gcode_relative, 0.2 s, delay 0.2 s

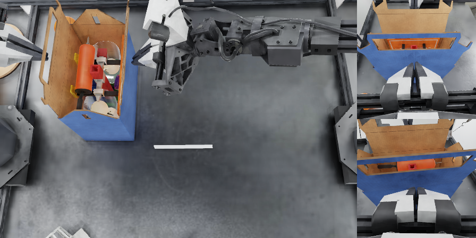R 125 86 223, 12 82 -56, 99 -14 1, 0. L 131 270 236, -1 -86 -50, -100 1 -1, 0. Camera -173 -7 781, 30 2 -95, 0 -100 -2

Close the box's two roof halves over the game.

T1 G91 G1 X0.5 Y6.3 Z4.3
T2 G91 G1 X0.1 Y-5.7 Z-1.4 A-0.2 B0.3 C0.7 S0.0
